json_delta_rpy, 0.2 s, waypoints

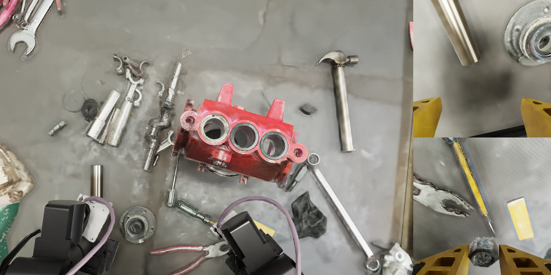R 171 -128 87, 0 0 -100, 64 -76 0, 23. L 201 208 104, 0 0 -100, -34 -94 0, 69. Camera 349 9 808, 9 -8 -99, -2 -100 7

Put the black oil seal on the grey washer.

{"right": {"position": {"x": 0.2, "y": 31.1, "z": 5.7}, "rotation": {"roll": -0.1, "pitch": 0.0, "yaw": -3.1}, "grip": 0.09}, "left": {"position": {"x": -7.6, "y": 20.0, "z": 3.6}, "rotation": {"roll": -0.4, "pitch": -0.1, "yaw": -9.4}, "grip": 0.74}}
